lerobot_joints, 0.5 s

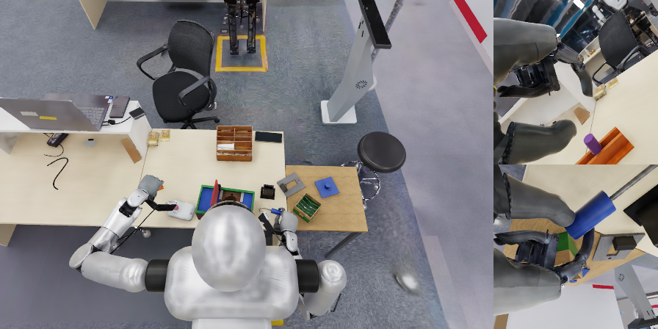R joints 12 -1 18 -89 64 -19 19, 342 -193 64, 42 28 -86, 86 -42 29, 18, tips 39 138 85, 42 165 117, 15 109 55, -1 115 59, -24 114 57. L joints -21 57 -34 -97 -55 -15 -2, 429 384 166, 36 26 -90, -86 47 -21, 36, tips 42 -119 95, 44 -151 129, 17 -105 64, 1 -110 63, -23 -110 63. Camera -118 -38 1402, 48 0 -88, 1 -100 0
{"right_j1.pos": 12.5, "right_j2.pos": -1.4, "right_j3.pos": 18.2, "right_j4.pos": -88.9, "right_j5.pos": 63.5, "right_j6.pos": -18.6, "right_j7.pos": 18.7, "right_grip.pos": 19, "right_thumb_x.pos": 38.5, "right_thumb_y.pos": 137.5, "right_thumb_z.pos": 84.7, "right_index_x.pos": 42.3, "right_index_y.pos": 165.3, "right_index_z.pos": 116.8, "right_middle_x.pos": 15.3, "right_middle_y.pos": 109.0, "right_middle_z.pos": 54.7, "right_ring_x.pos": -0.7, "right_ring_y.pos": 115.4, "right_ring_z.pos": 59.2, "right_little_x.pos": -24.4, "right_little_y.pos": 113.8, "right_little_z.pos": 57.3, "left_j1.pos": -21.2, "left_j2.pos": 56.5, "left_j3.pos": -34.4, "left_j4.pos": -97.3, "left_j5.pos": -54.7, "left_j6.pos": -15.3, "left_j7.pos": -2.1, "left_grip.pos": 39, "left_thumb_x.pos": 42.3, "left_thumb_y.pos": -118.5, "left_thumb_z.pos": 94.7, "left_index_x.pos": 44.4, "left_index_y.pos": -151.5, "left_index_z.pos": 129.1, "left_middle_x.pos": 16.8, "left_middle_y.pos": -105.1, "left_middle_z.pos": 63.9, "left_ring_x.pos": 1.1, "left_ring_y.pos": -109.8, "left_ring_z.pos": 63.3, "left_little_x.pos": -22.5, "left_little_y.pos": -110.0, "left_little_z.pos": 62.6}

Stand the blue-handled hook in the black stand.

{"right_j1.pos": 8.5, "right_j2.pos": -10.7, "right_j3.pos": 21.8, "right_j4.pos": -90.0, "right_j5.pos": 70.2, "right_j6.pos": -14.8, "right_j7.pos": 11.4, "right_grip.pos": 0, "right_thumb_x.pos": 38.6, "right_thumb_y.pos": 137.4, "right_thumb_z.pos": 84.9, "right_index_x.pos": 42.3, "right_index_y.pos": 165.4, "right_index_z.pos": 116.8, "right_middle_x.pos": 15.3, "right_middle_y.pos": 109.0, "right_middle_z.pos": 54.7, "right_ring_x.pos": -0.7, "right_ring_y.pos": 115.4, "right_ring_z.pos": 59.2, "right_little_x.pos": -24.4, "right_little_y.pos": 113.9, "right_little_z.pos": 57.2, "left_j1.pos": -21.2, "left_j2.pos": 56.5, "left_j3.pos": -34.4, "left_j4.pos": -97.3, "left_j5.pos": -54.7, "left_j6.pos": -15.3, "left_j7.pos": -2.1, "left_grip.pos": 44, "left_thumb_x.pos": 42.0, "left_thumb_y.pos": -119.0, "left_thumb_z.pos": 93.9, "left_index_x.pos": 44.3, "left_index_y.pos": -151.0, "left_index_z.pos": 129.1, "left_middle_x.pos": 16.8, "left_middle_y.pos": -105.1, "left_middle_z.pos": 63.9, "left_ring_x.pos": 1.1, "left_ring_y.pos": -109.8, "left_ring_z.pos": 63.2, "left_little_x.pos": -22.5, "left_little_y.pos": -110.0, "left_little_z.pos": 62.6}
